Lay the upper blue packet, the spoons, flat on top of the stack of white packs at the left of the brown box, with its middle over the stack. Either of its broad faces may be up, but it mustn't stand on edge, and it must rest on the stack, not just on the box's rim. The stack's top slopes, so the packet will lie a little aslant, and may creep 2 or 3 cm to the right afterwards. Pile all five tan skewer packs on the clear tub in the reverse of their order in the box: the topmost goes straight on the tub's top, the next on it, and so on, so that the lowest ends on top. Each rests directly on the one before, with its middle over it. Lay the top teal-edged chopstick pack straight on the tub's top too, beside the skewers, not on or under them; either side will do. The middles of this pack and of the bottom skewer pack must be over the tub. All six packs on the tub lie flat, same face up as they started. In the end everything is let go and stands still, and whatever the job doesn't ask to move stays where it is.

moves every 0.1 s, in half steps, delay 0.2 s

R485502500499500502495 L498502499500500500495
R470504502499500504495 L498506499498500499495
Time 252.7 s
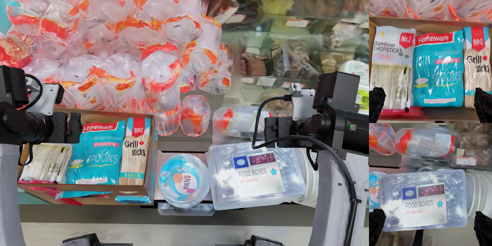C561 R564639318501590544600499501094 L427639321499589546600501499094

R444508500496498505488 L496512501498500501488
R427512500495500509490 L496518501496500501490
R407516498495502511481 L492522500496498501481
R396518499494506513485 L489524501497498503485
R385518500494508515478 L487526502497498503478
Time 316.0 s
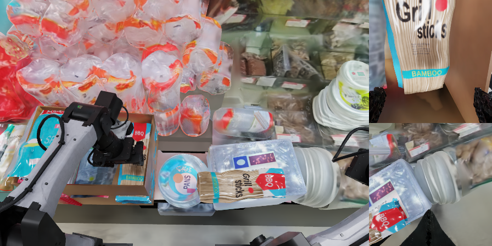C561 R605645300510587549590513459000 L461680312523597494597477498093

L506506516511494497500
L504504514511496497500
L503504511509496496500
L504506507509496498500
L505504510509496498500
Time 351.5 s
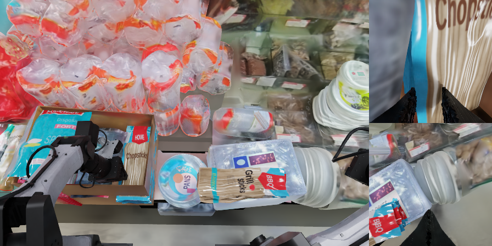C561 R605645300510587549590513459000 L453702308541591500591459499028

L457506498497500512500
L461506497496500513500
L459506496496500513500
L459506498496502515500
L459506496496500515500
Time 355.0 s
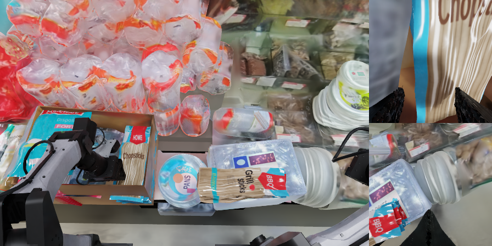C561 R605645300510587549590513459000 L449701308533594495594467496057

L526488510508498502510
L528488512508498502515
L528488512508500502511
L530486513508500500515
L529486515508500500510
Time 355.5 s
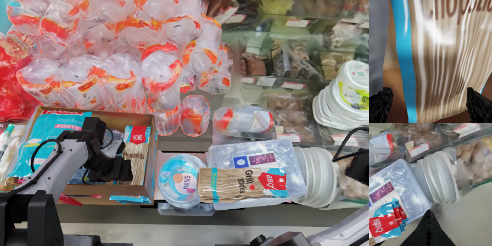C561 R605645300510587549590513459000 L452701307528596494596472494081

L527486516509498498506
L520486516509496496500
L520486516510496495500
L520486516509498492500
L521486514509498492500
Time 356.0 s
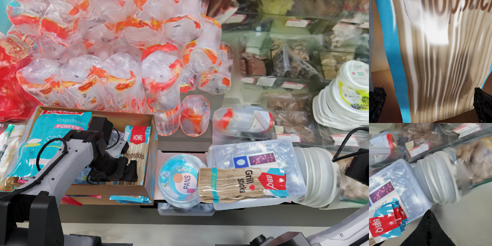C561 R605645300510587549590513459000 L454702307525597493597475493093

L521486514509498492500
L519486514509498492500
L515486513508500494500
L512486510506500493500
L511490505504500495500
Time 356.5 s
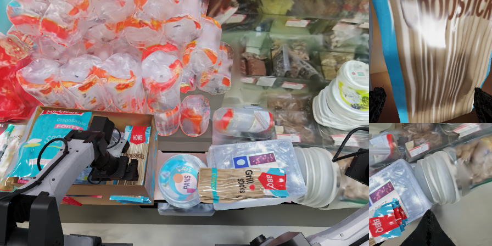C561 R605645300510587549590513459000 L454701308525597495597475494093

L509494498
L507498496
L506498495
L503500497
L501500496
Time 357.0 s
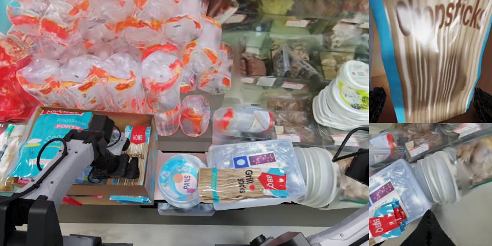C561 R605645300510587549590513459000 L455700309526597498596474493093

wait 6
L499502496
hold
hold
hold
L505506497
L509512496
L509512496
L509516496498496499500
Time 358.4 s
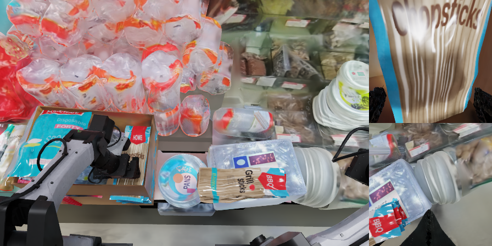C561 R605645300510587549590513459000 L456700309527596498596473493093

L509520498500494500500
L509522498500494500500
L508518500
L508514502
L506514502
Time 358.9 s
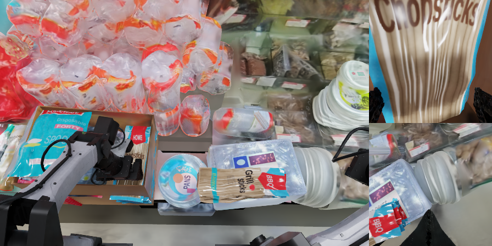C561 R605645300510587549590513459000 L458701308527596497596473494093

L504512501
L501512502
L499512502
L501510502
L501510502
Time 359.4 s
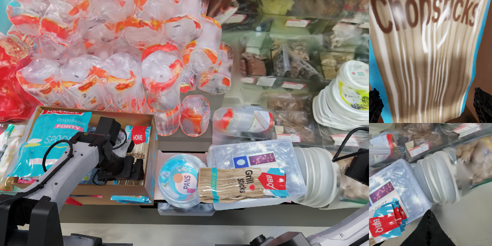C561 R605645300510587549590513459000 L459701308527596498596473495093

L500510500
L500508500
L498506499
hold
hold
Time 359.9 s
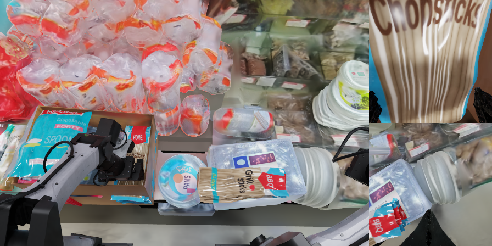C561 R605645300510587549590513459000 L459702309527596499596473495093

hold
hold
hold
hold
hold
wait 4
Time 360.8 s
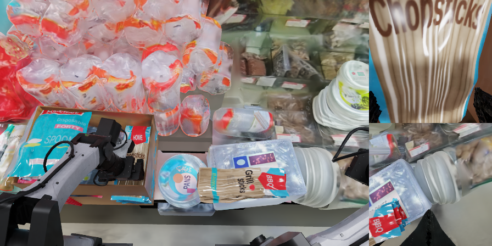C561 R605645300510587549590513459000 L459703309527596499596473495093

L501500498
L501502498499498502500
L501504498
L502504499
L504504501
L503506503
L503510505
L503512505
L503510505
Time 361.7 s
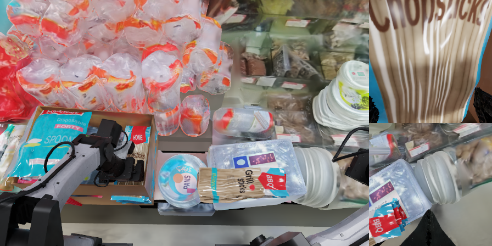C561 R605645300510587549590513459000 L459704308527596498596473496093

L501508504
L501508502
L501508502
L501508502
L501508502
L501508502
L501508502
L499500502
L497492503
L495486503500498500500
L494478505
L491472504
L489466503502496501500
L489468503
L490468507
L493470510
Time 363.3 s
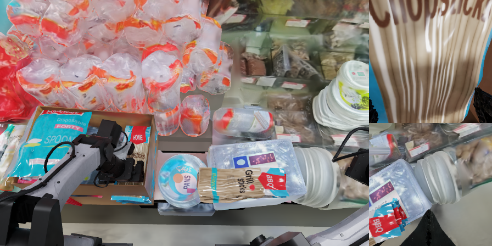C561 R605645300510587549590513459000 L459704307527596496596473497093

L495470511506498500500
L494470513506498500500
L494470513506498500500
L495474511506500500500
L497486503
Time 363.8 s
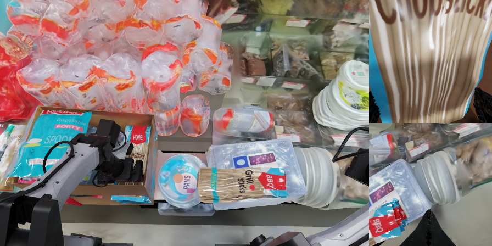C561 R605645300510587549590513459000 L458703307527596497596473498093

L499496498
hold
hold
hold
hold
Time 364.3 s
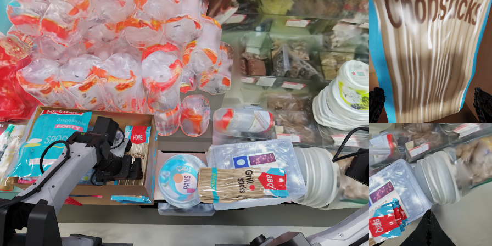C561 R605645300510587549590513459000 L458700308527596498596473498093

L501506502
L505512504
L505512504
L508516502
L510520503
L510520503
L510520501
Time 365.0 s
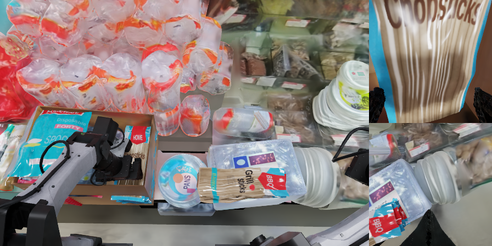C561 R605645300510587549590513459000 L458700308527596499596473497093

L511522497
L512522495
L510522495
L508522494
L508522494
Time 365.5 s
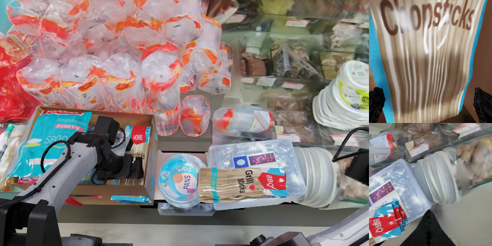C561 R605645300510587549590513459000 L459700309527596500596473496093

L506522493
L506520493
L504514495
L502506499
hold
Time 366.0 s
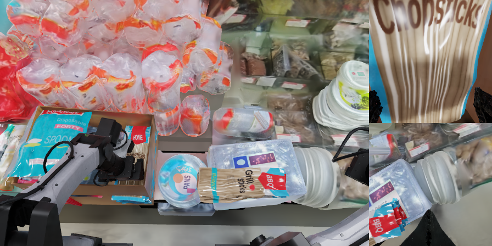C561 R605645300510587549590513459000 L460702308527596499596473497093

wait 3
L502500499
L502502499
L505502497
L504502499
L504504499
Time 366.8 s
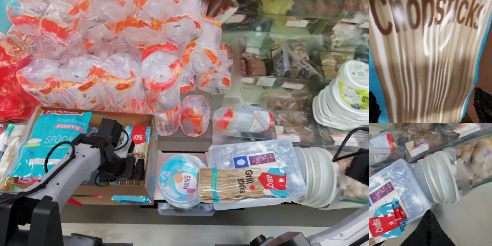C561 R605645300510587549590513459000 L460703309527596499596473498093

L504504501
L504504501
L504504501
L502508501
L502512501
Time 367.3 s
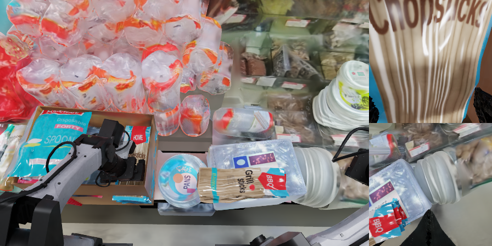C561 R605645300510587549590513459000 L460704308527596498596473498093

L501510502
L503504505
L501500504
hold
hold
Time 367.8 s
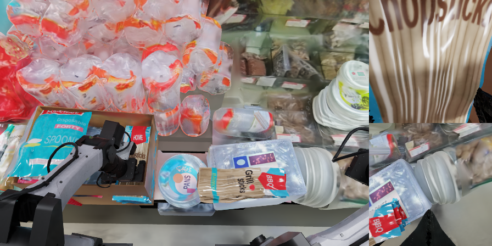C561 R605645300510587549590513459000 L461705308527596498596473498093

hold
L491496504502502515500
L480492505502504528500
L471486506503506540500
L462480510503506547500
L466482509502504536500
L474488505502502523500
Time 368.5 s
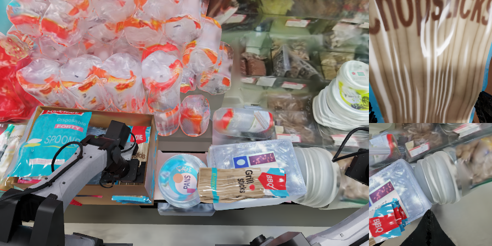C561 R605645300510587549590513459000 L460705308516599499599484494093

L482490503500500515500
L485490502499500510500
L487490500500500508491
L487490500498500508491
L491490502498500506482
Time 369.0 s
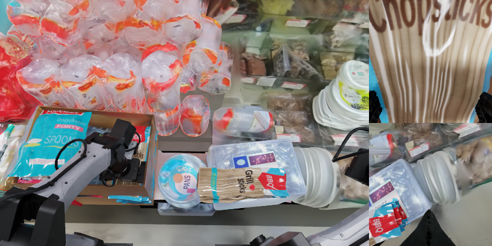C561 R605645300510587549590513459000 L457704309506600500599494492093

L493492502499500504491
L498496501499500502491
L499476502500500500491
L499456502
L501426502
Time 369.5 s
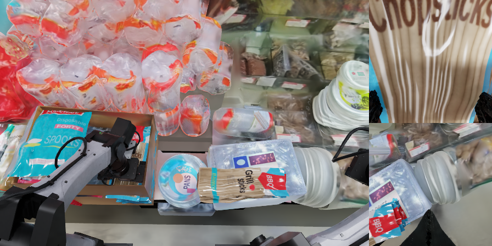C561 R605645300510587549590513459000 L456703309503600498600497492092

L501402502
L499386498
L498380491
L498382485
L497384480
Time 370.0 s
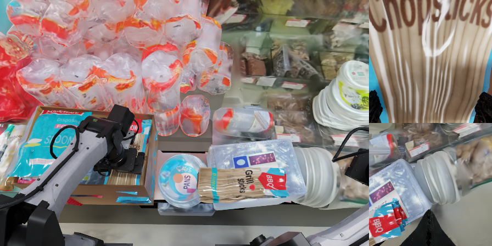C561 R605645300510587549590513459000 L456688311502600499600498492092

L525406480499516498490
L550430479496532499490
L573466480494546498490
L581490486494552500490
L583502493496552499490
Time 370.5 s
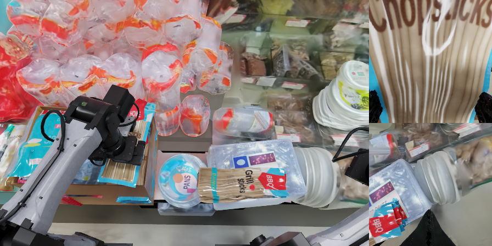C561 R605645300510587549590513459000 L461669311502600501599498484092

L585500500499554498490
L586498506502554494490
L585498508502554494490
L580502511502556494490
L579502515502556494490
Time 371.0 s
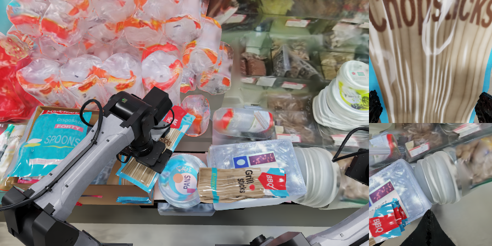C561 R605645300510587549590513459000 L477669310501600497588498453092

L572506523504556493490
L569506527504558493490
L565508534504560493490
L566510538507560492490
L562512539507560492490
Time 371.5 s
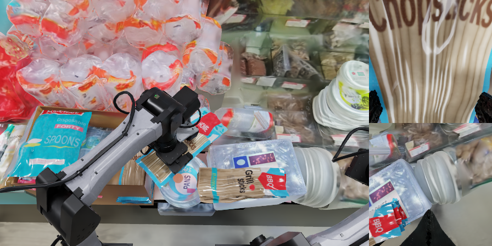C561 R605645300510587549590513459000 L491670314501600498568498427092

L562512539507562492490
L567512542507562490490
L569514543507564490490
L577526535507560492490
L584534527507556492490
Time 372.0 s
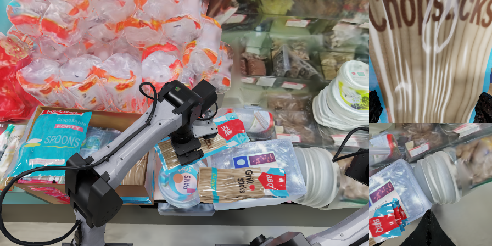C561 R605645300510587549590513459000 L502673322502600500540499408092

L572530517505544491490
L574534511505536491490
L573532513505528489490
L576532512506524487490
L562526510504518487490
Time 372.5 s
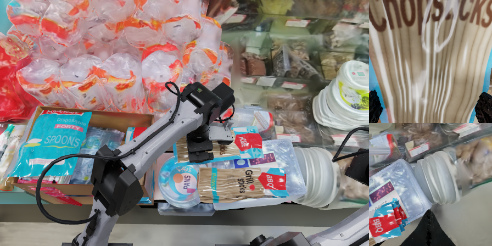C561 R605645300510587549590513459000 L513679325501600500514500401092

L552524509502514492490
L547520510500512494490
L544522507497510495490
L533526495494510500490
L524522490493510502490
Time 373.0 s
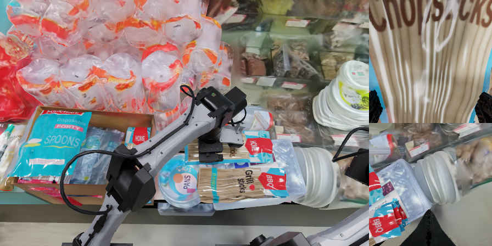C561 R605645300510587549590513459000 L521684327503600501506501400092

L519514491494508500490
L513514491494508500490
L509516492494506500490
L509522492493506502490
L510522493494506500490
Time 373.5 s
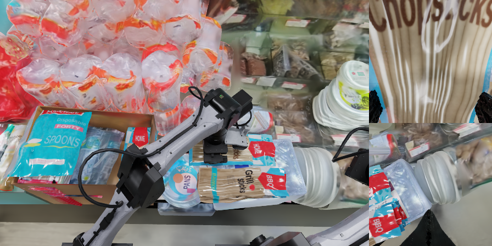C561 R605645300510587549590513459000 L524688327500600499504499400092

L510516493494506498490
L510508493495506496490
L510506493497506497490
L510506493497506497490
L510506493497506497490
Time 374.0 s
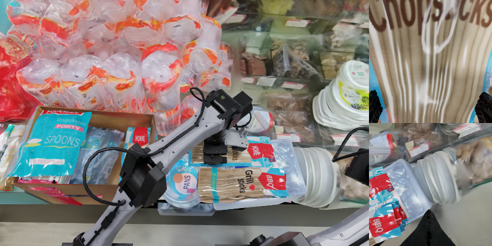C561 R605645300510587549590513459000 L523690327498600498504498400092

L510506495497504497490
L510506495
L509506496
L507504498
L507504498
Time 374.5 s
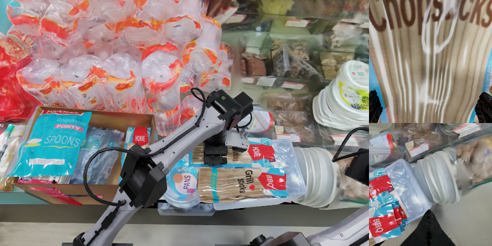C561 R605645300510587549590513459000 L524690326498600497502497400092

hold
hold
hold
hold
hold
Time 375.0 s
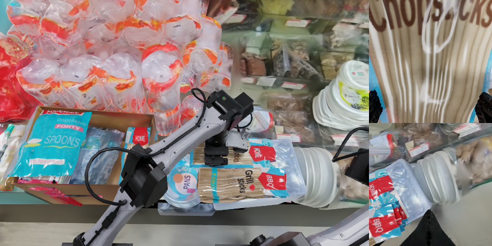C561 R605645300510587549590513459000 L525690326499600496501496400092

L499500502500500500514
hold
hold
hold
hold
hold
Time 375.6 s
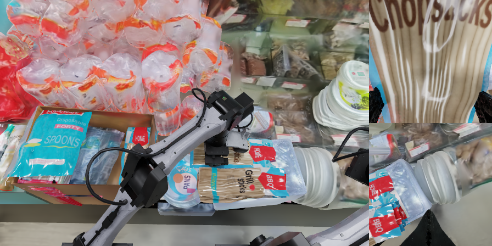C561 R605645300510587549590513459000 L525690326499600496501496400093

L498490501503500497500
L498482501504500495500
L489470501505498491500
L483456501504498487500
L466432503504496480500
L453414503503494476500
L436404506505486470500
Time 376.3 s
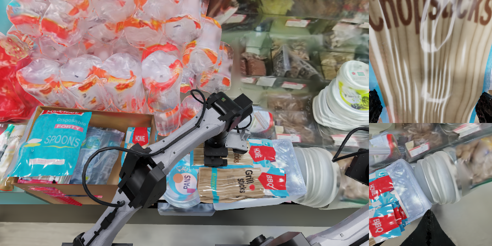C561 R605645300510587549590513459000 L524691325500600495501495400093

L425402507506482466500
L423406500507478462500
L425412499508476459500
L454436499508484467500
L482456503507490477500
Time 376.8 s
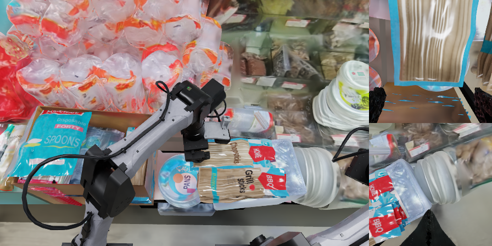C561 R605645300510587549590513459000 L510677324515599496510494401093

L505478504506498485500
L504490499503498490500
L501490498502498492500
L499490498502498492500
L499486498504498495500
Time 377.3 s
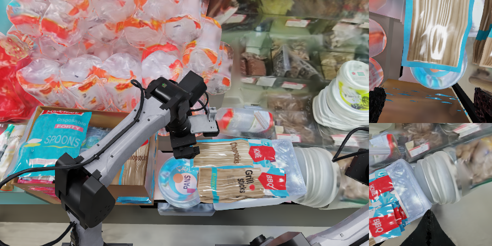C561 R605645300510587549590513459000 L506672325524597499515495401093

L498484499506498495500
L500484500505500497500
L498492499
hold
hold
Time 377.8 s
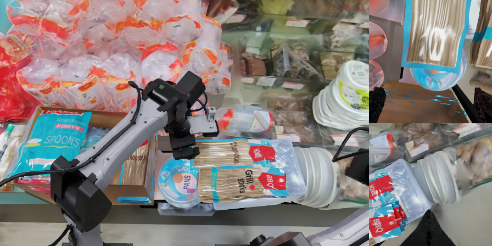C561 R605645300510587549590513459000 L506670324527596500515496401093

hold
hold
hold
hold
hold
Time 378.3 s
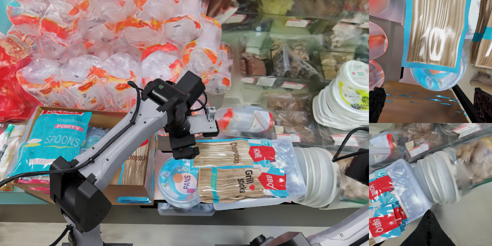C561 R605645300510587549590513459000 L506670324527596500515496401093

hold
hold
hold
hold
hold
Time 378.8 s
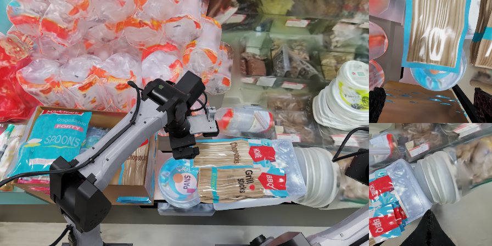C561 R605645300510587549590513459000 L506670324527596500515496401093

hold
hold
hold
hold
hold
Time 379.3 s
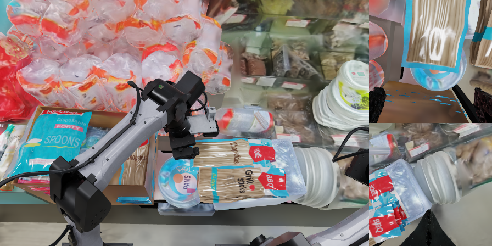C561 R605645300510587549590513459000 L506670324527596500515496401093

done
